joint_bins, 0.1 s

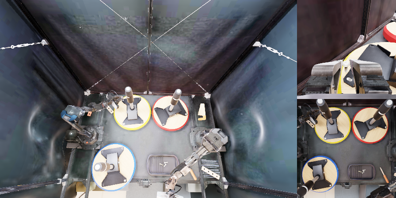R joints 41 12 5 73 37 -88, -457 -121 246, -90 16 -41, -17 -99 -1, 19. L joints 70 4 59 37 -49 -16, 338 236 104, 62 -72 -33, -76 -65 -2, 10. Camera -217 9 1240, 43 -1 -90, 2 -100 2

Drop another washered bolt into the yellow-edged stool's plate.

128 128 128 128 128 128 78 127 128 127 127 130 128 0
